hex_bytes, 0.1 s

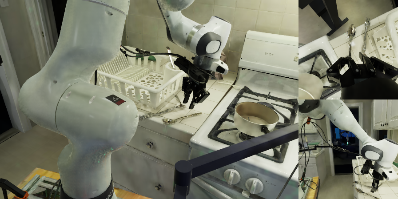R 157 570 906, -27 96 -4, -51 -11 85, 33. Camera 628, 0 52 85, 100 0 0

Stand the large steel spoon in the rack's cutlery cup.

8037FA82581A8298499DF
